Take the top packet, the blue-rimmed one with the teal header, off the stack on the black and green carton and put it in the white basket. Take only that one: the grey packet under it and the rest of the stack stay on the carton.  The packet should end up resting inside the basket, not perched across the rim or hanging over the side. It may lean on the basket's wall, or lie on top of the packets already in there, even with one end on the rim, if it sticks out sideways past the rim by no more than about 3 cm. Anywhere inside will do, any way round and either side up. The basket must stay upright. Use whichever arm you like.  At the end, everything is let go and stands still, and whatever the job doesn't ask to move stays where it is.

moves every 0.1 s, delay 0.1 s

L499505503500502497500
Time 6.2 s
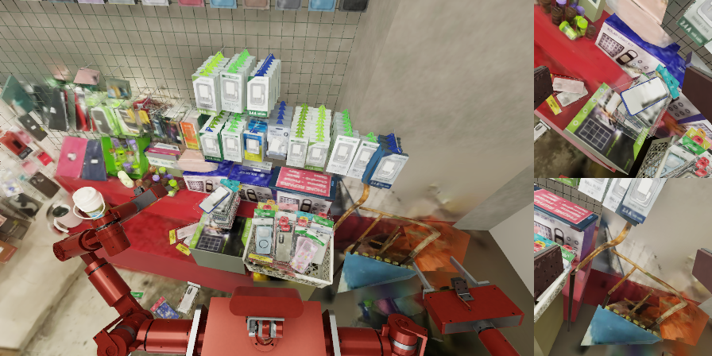C548 R630666313505538593595471507094e670684226 L405681383501565576583457535094e354676325

L496512505500503494500
L494525511500507488491
L492534516500511482491
L490542518500511479490
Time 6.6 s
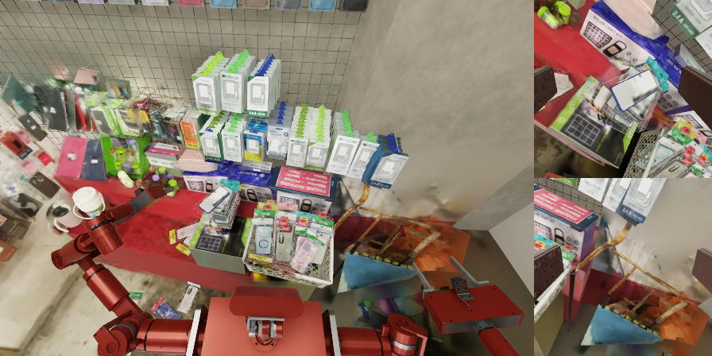C548 R630666313505538593595471507094e670684226 L406688386518563576580446527087e347686320

L490545518500512478493
L491547517499512478491e481553450
L492547517499512477493e489541455
L496549517500513477490
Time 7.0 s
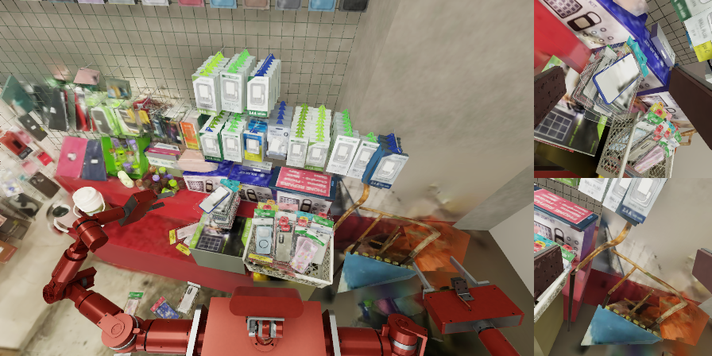C548 R630666313505538593595471507094e670684226 L404705394551552569562423512074e337710303

L496549516499512477493
L499549515499512477491
L504548515499513477493
L507543513499512479492
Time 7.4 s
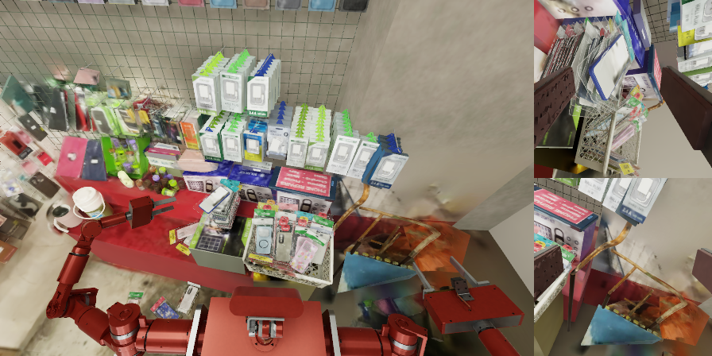C548 R630666313505538593595471507094e670684226 L403724401577531556535406502060e338723296

L511536510500511482494
L510524506500507488500
L508514503500504492500
L503506501500502496500
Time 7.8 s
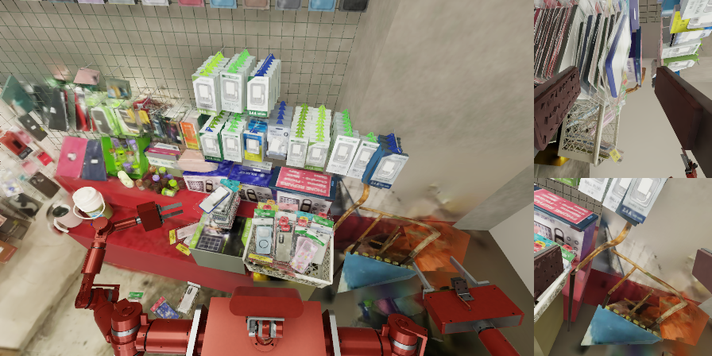C548 R630666313505538593595471507094e670684226 L407737405588513545514401501053e346735305

L500502500
hold
hold
hold
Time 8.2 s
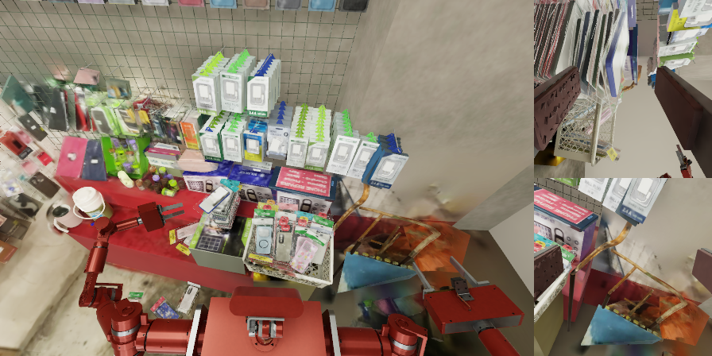C548 R630666313505538593595471507094e670684226 L408738405589511544511401501053e348737306

L503506501501500499500
L508510502502500497500
L521513508503500494500
L531515514504499492500
L533510515503500493500
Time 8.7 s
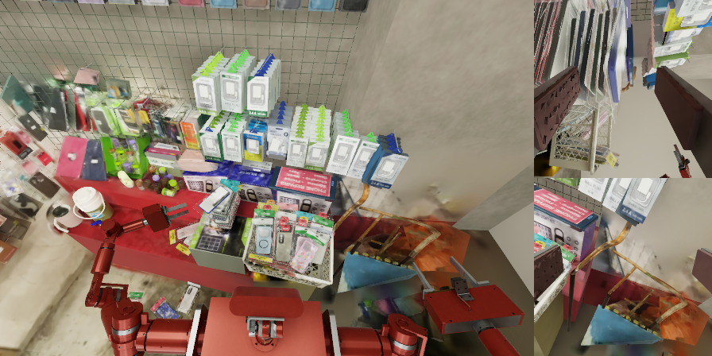C548 R630666313505538593595471507094e670684226 L414742408590503544505400497053e351741307

L530504515502500495500
L525500513
L520500510
L512500507500500500482
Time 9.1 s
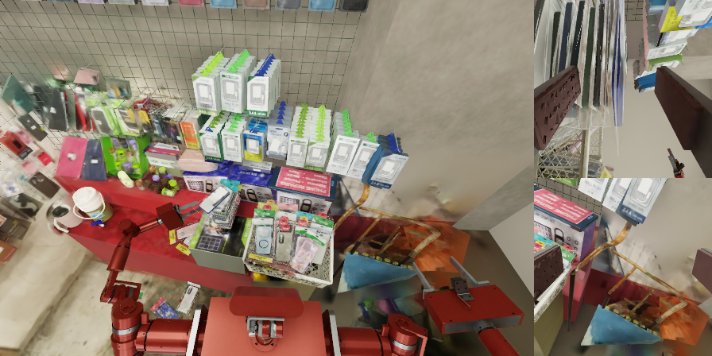C548 R630666313505538593595471507094e670684226 L426743413589496545498400495053e358747312

L507500504500500500482
L503500502500500501460
L501500500500500501464
L500500500500500500479
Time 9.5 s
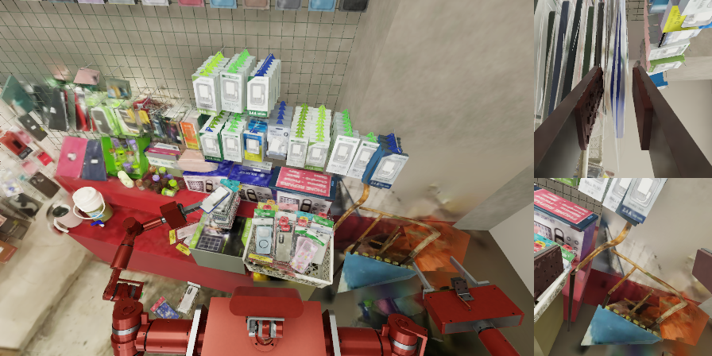C548 R630666313505538593595471507094e670684226 L429743414589497545499400495017e360747313

L500500500500500500487
L499500500500500500487
L499500500500500500487
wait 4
L500496499
L501491499
L508478489506504503490
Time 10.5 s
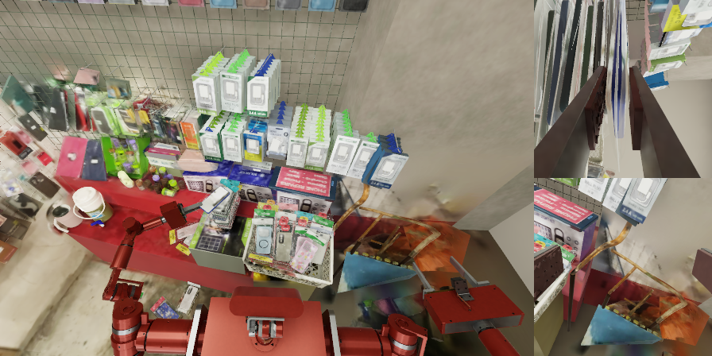C548 R630666313505538593595471507094e670684226 L429743414589497545499400495013e359746313

L515467478512509506490
L526470471516512508490
L535476468517513509490
L541481468518513509490
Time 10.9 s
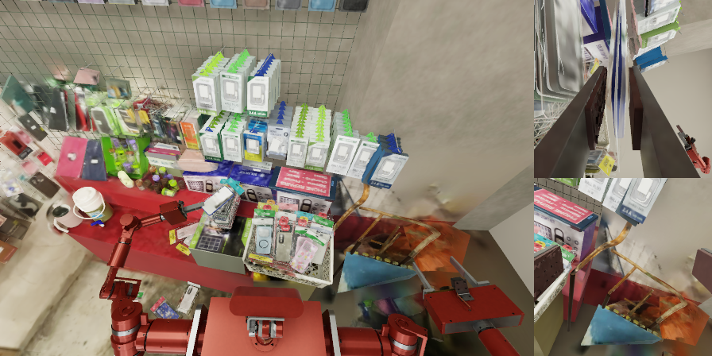C548 R630666313505538593595471507094e670684226 L436731404595497532505403476013e358744315

L544484470518513509490
L546487472518513509490
L547488473518513509490
L549490475518514509490
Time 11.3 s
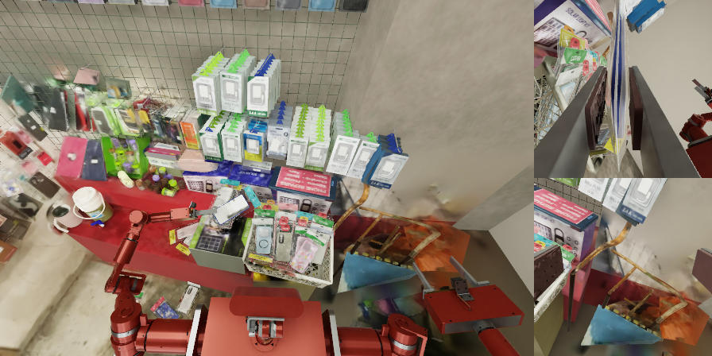C548 R630666313505538593595471507094e670684226 L455724391599503513510414450013e362742320

L550491476518514510490
L551493478518513510490
L552495480519513509490
L552498482518514509490
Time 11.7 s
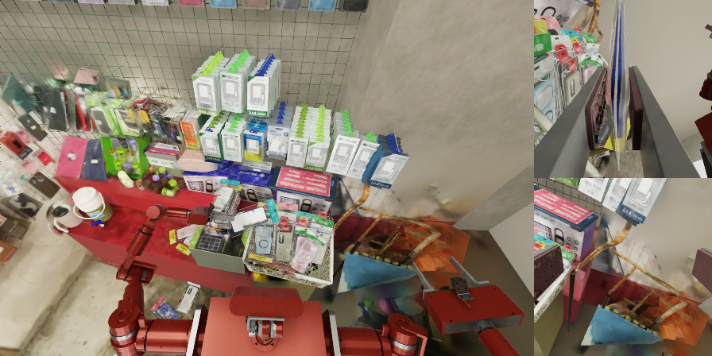C548 R630666313505538593595471507094e670684226 L476721380599515496507433427013e371738331

L553500482518514509490
L554504484518513509490
L553508486518513509490
L550517490518514509490
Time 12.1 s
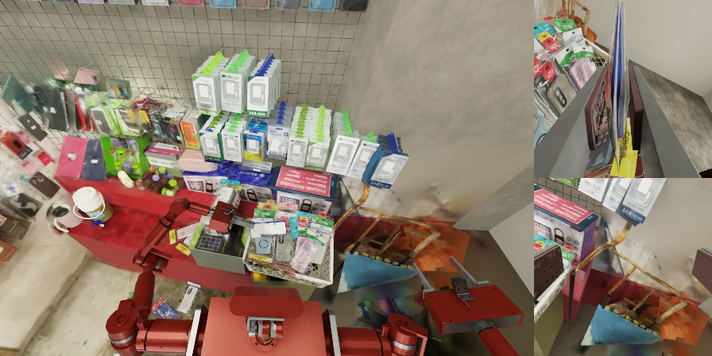C548 R630666313505538593595471507094e670684226 L498723372594531483498456410013e386731342

L548524492518514509490
L534531494516512509490
L521535496514511508490
L509528498510507505490
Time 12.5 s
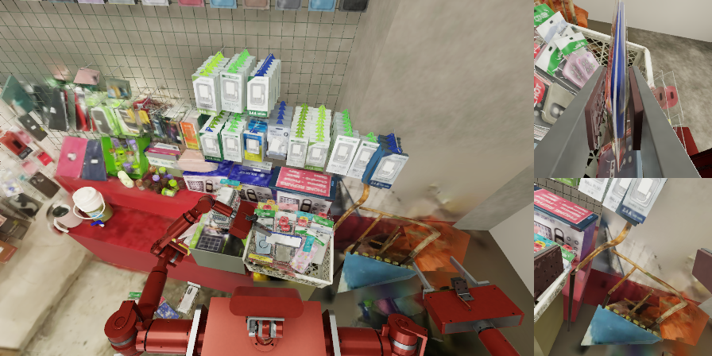C548 R630666313505538593595471507094e670684226 L514734369585547476484479404013e402726348

L503518498506504503490
L500508499503502501490
L499502500
hold
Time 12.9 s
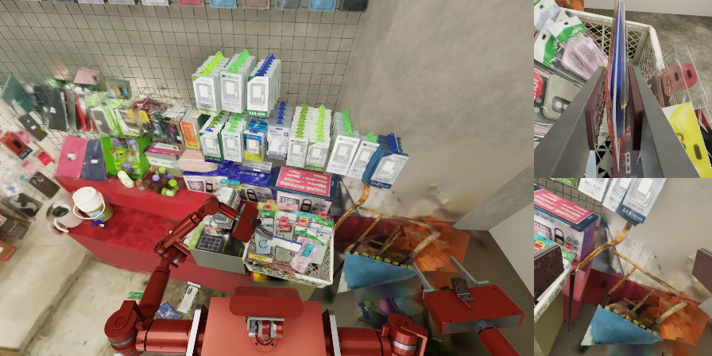C548 R630666313505538593595471507094e670684226 L516740368582552475479486403013e405726348

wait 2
L500505499
L500511499
L499522499499500499490
L499529497499500498490
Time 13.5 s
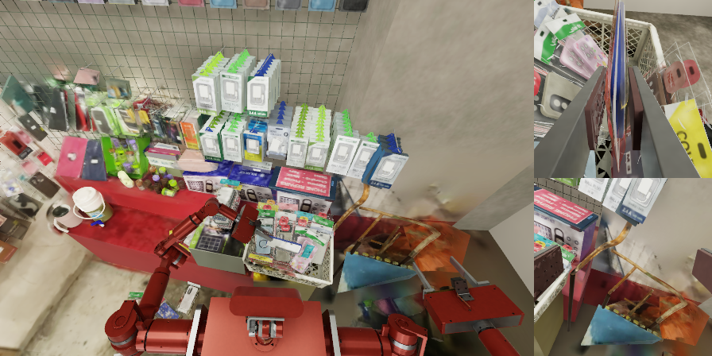C548 R630666313505538593595471507094e670684226 L516743368582551475479486403013e405729347

L498531497
L498530498500500499490
L498526498
L498523497
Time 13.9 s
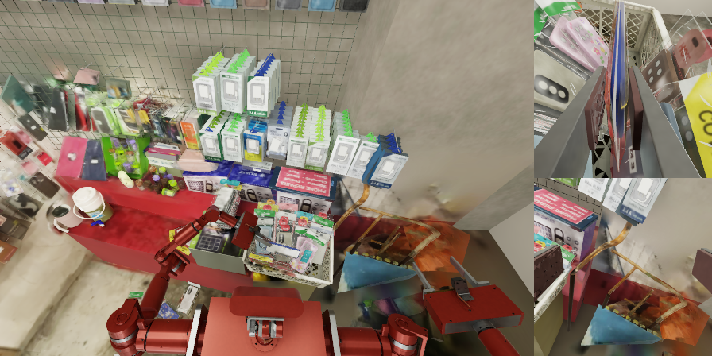C548 R630666313505538593595471507094e670684226 L515756367583550474478487403013e403736344

L499518498
L499514499
L499509499
L500505500
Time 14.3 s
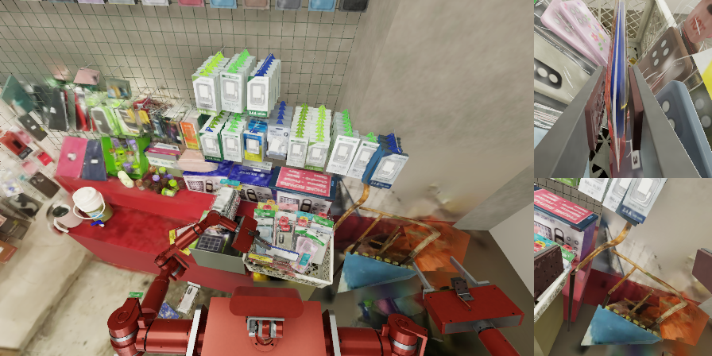C548 R630666313505538593595471507094e670684226 L515762366583549474478487403013e403740342

L500503500
hold
hold
hold
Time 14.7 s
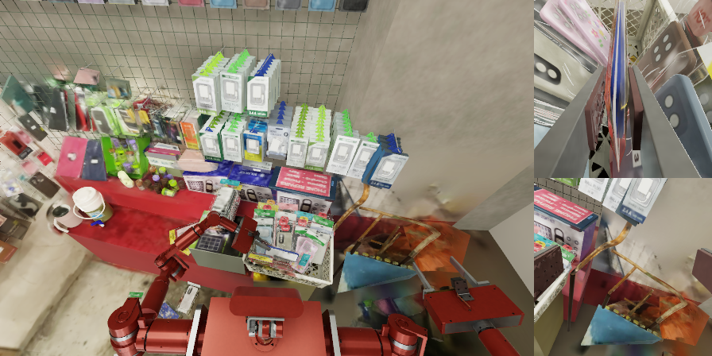C548 R630666313505538593595471507094e670684226 L514764366583549475479486403013e403741341

L500500500500500500525
L500500500500500500525
L500500500500500500519
hold
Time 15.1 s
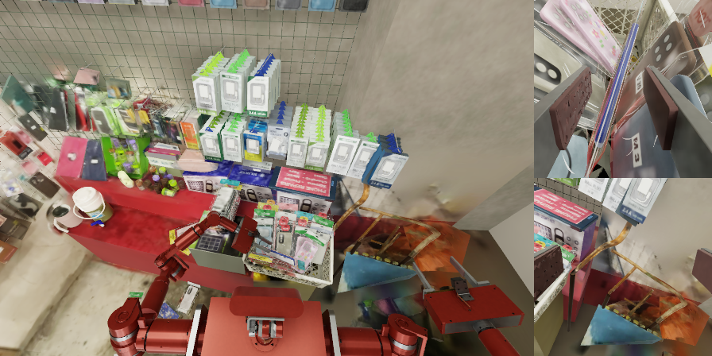C548 R630666313505538593595471507094e670684226 L514764366583549475479486403037e403741341

hold
hold
hold
L498495503
L496491506
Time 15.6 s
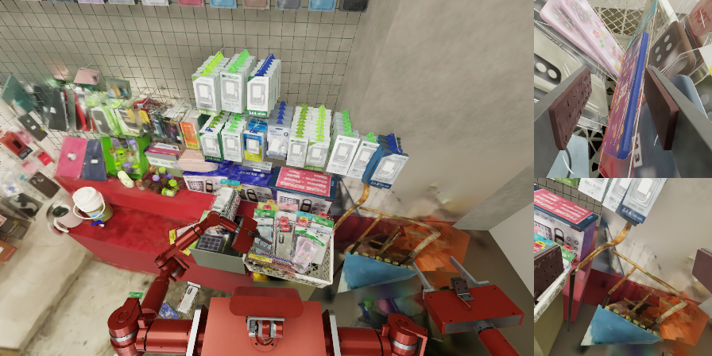C548 R630666313505538593595471507094e670684226 L514764366583550475479486403037e403740341

L490480511
L485470514
L480461515
L477456514
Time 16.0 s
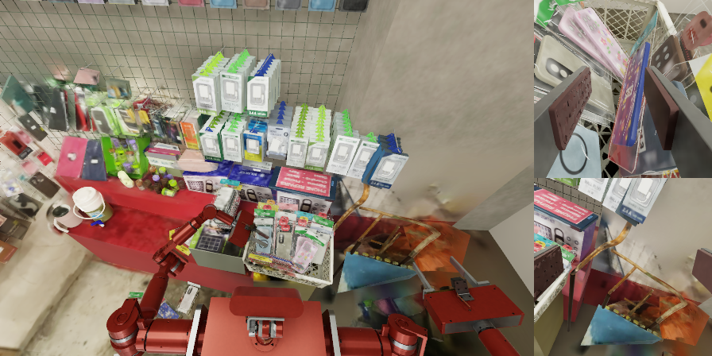C548 R630666313505538593595471507094e670684226 L510754371583550475478487403037e401734344

L478458511
L479462507
L485473504
L490482503
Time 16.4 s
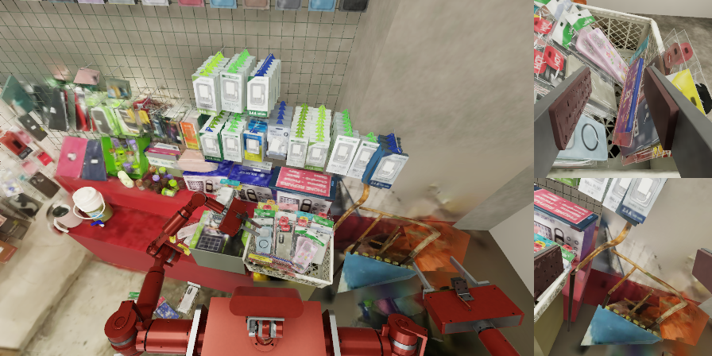C548 R630666313505538593595471507094e670684226 L501738376583550475479487403037e398726348

L496492501
L499498501
hold
hold
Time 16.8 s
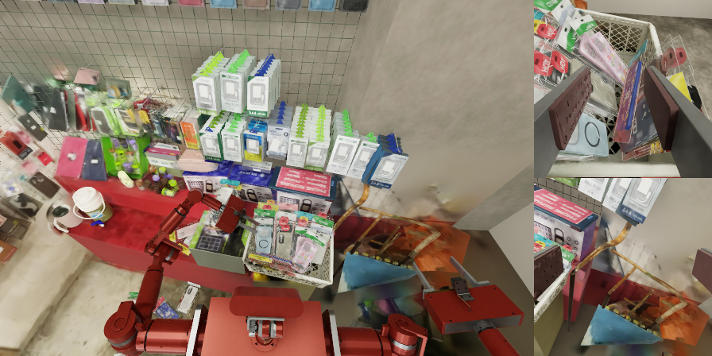C548 R630666313505538593595471507094e670684226 L499735376583550475479487403037e397723348

hold
hold
hold
hold
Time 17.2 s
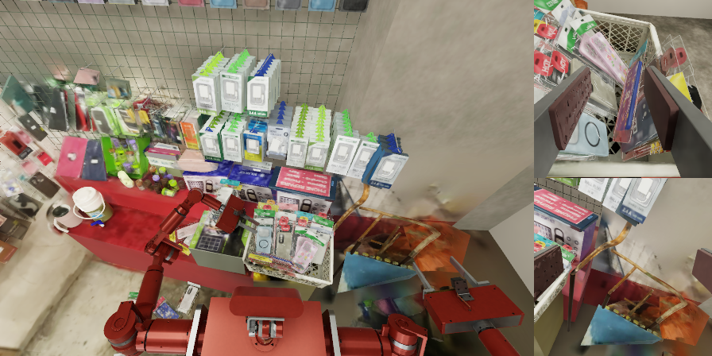C548 R630666313505538593595471507094e670684226 L499735376583550475479487403037e397723348

hold
hold
hold
hold
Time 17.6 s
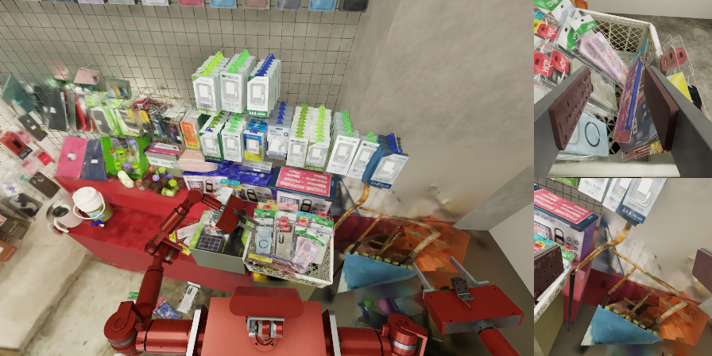C548 R630666313505538593595471507094e670684226 L499735376583550475479487403037e397723348

hold
hold
hold
hold
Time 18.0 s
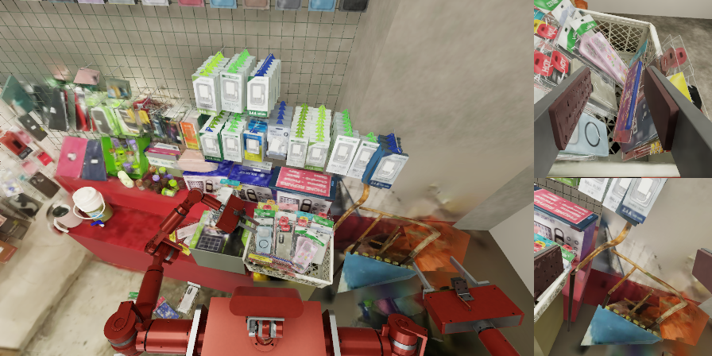C548 R630666313505538593595471507094e670684226 L499735376583550475479487403037e397723348

done
